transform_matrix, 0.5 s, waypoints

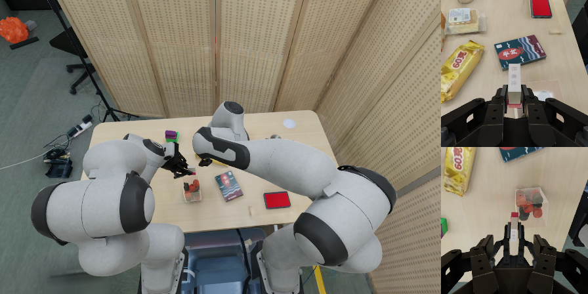R 352 82 274, -2 36 -93, -100 -8 -1, 53. L 345 146 169, 3 -65 -76, -100 -7 2, 17. Camera -154 20 1131, 55 -2 -84, -1 -100 2
right matrix: 0.077 -0.997 -0.021 0.352 -0.928 -0.080 0.364 0.082 -0.365 -0.008 -0.931 0.274; gripper: 0.053
left matrix: 0.070 -0.997 0.029 0.345 -0.756 -0.072 -0.651 0.146 0.651 0.024 -0.758 0.169; gripper: 0.017

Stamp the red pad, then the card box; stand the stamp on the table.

right matrix: 0.065 -0.997 -0.030 0.353 -0.926 -0.071 0.371 0.089 -0.372 0.003 -0.928 0.269
left matrix: 0.055 -0.997 0.048 0.352 -0.731 -0.074 -0.678 0.134 0.680 0.002 -0.733 0.183; gripper: 0.000
